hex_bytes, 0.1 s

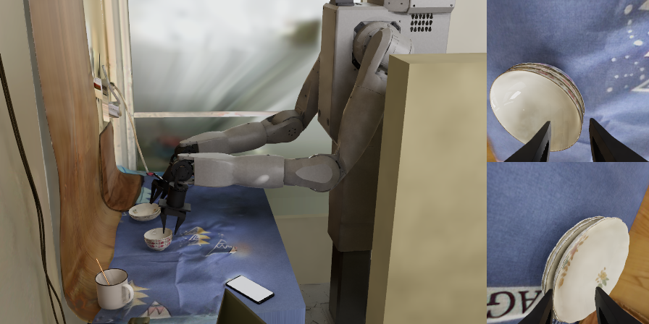R -320 844 1877, -50 80 -32, -68 -60 -42, 35. L -237 828 1624, -21 97 -11, 97 22 8, 33. Base. Camera 892, 0 34 94, 100 0 0

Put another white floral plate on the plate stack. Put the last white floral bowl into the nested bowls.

84680C78B7FC81A7EF9A07FE80681C8248157F69DF800800800
